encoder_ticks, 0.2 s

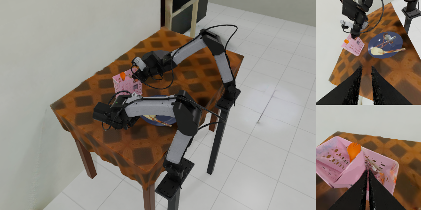R joints 34 115 78 2 21 13, 492 -51 129, 84 13 -53, 16 -99 2, 5. L joints 17 78 63 -65 62 111, 273 237 219, 32 -82 -47, -88 -7 -46, 23. Camera -258 837 983, 40 -61 -68, -84 -55 0
2438,3353,2933,2075,2284,2193,5,2240,2937,2761,1304,2750,3316,23

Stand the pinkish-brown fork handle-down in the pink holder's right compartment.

2442,3369,2944,2096,2283,2192,0,2240,2937,2761,1304,2750,3316,24
